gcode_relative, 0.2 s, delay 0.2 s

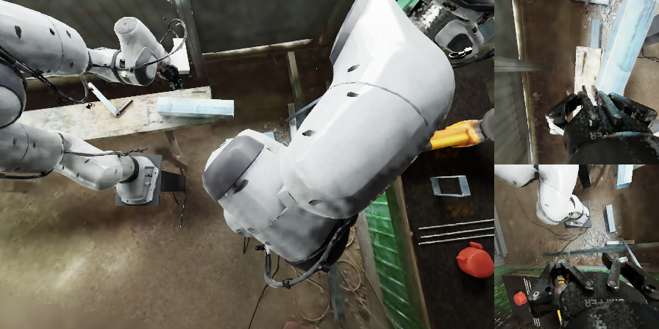R 140 -510 455, -35 20 -92, 93 -4 -36, 78. L 383 84 91, 1 -14 -99, -98 -21 1, 19. Camera -90 -208 936, 13 -1 -99, -1 -100 1

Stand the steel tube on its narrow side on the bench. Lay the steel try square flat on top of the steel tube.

T1 G91 G1 X12.1 Y18.2 Z-19.1 A1.3 B3.4 C-1.5 S77.7
T2 G91 G1 X-3.4 Y18.9 Z1.4 A1.5 B0.2 C1.7 S19.5
